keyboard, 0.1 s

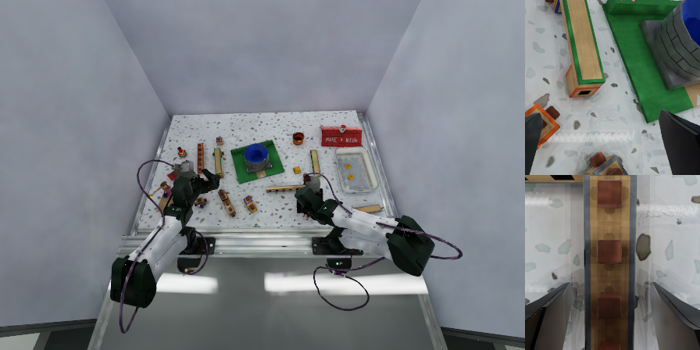R 154 908 387, -4 72 70, 100 -1 6, 57. L -276 821 481, 19 31 93, 91 -40 -6, 86. Camera 932, -4 86 51, 100 5 0

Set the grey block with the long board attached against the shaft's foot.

R> r1 w1 x1
